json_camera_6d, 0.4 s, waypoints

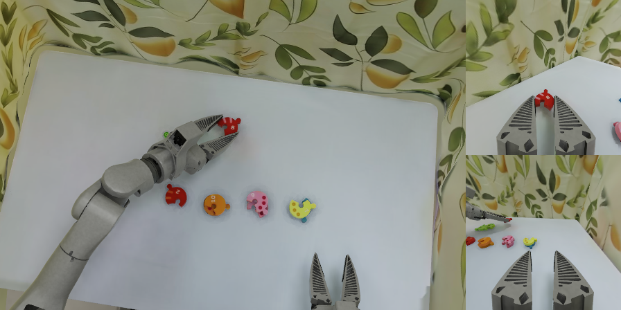R 213 231 1145, 5 -70 71, 100 5 -2, 60. L -18 -64 1261, 63 -39 67, 66 72 -20, 48. Camera 1247, 0 -27 -96
{"right": {"position": [0.213, 0.231, 1.145], "rotation": [0.026, -0.711, -0.703, 0.998, 0.054, -0.018], "gripper": 0.060}, "left": {"position": [-0.018, -0.064, 1.261], "rotation": [0.405, -0.577, -0.709, 0.665, 0.719, -0.204], "gripper": 0.048}}

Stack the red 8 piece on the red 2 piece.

{"right": {"position": [0.214, 0.231, 1.145], "rotation": [0.027, -0.711, -0.702, 0.998, 0.054, -0.017], "gripper": 0.061}, "left": {"position": [-0.026, -0.058, 1.249], "rotation": [0.400, -0.580, -0.710, 0.672, 0.712, -0.203], "gripper": 0.029}}
